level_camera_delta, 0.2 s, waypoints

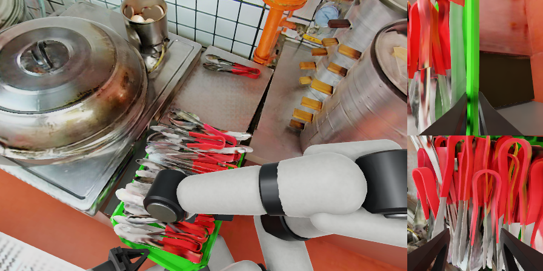R 16 607 200, 22 79 57, -18 61 -77, 53. L -110 772 57, 77 44 47, -23 87 -45, 10. Base. Camera 764, 6 87 49, 100 -7 0

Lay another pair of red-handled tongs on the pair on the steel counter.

R501501495501501498501 L500500500500500500490 B500500500
